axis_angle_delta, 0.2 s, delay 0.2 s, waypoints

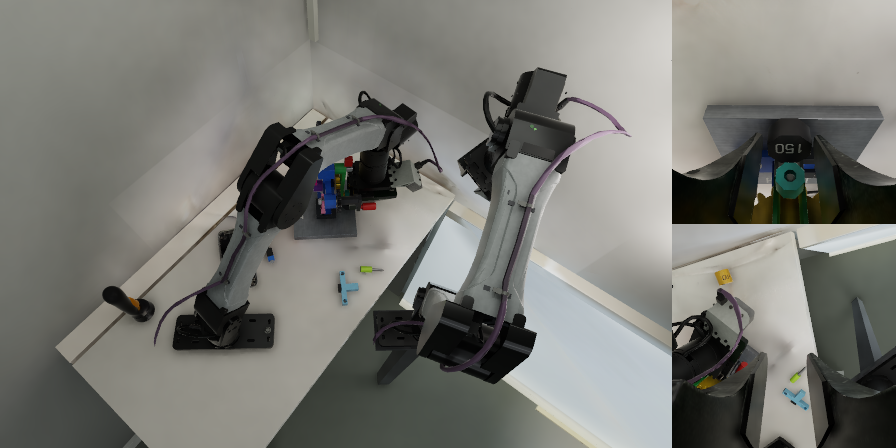R 207 -269 245, 47 -20 -86, -77 -57 -29, 32. L 296 -68 41, -4 -1 -100, -100 -5 4, 42. Camera -192 -8 837, 47 -2 -88, -2 -100 1

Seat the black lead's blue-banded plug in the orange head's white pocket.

right position: 0.1 0.1 0.0; rotation: -0.22 -0.85 0.48 0.3; gripper: 3.3
left position: 0.0 -2.3 6.1; rotation: 0.71 0.70 -0.09 0.4; gripper: 4.1
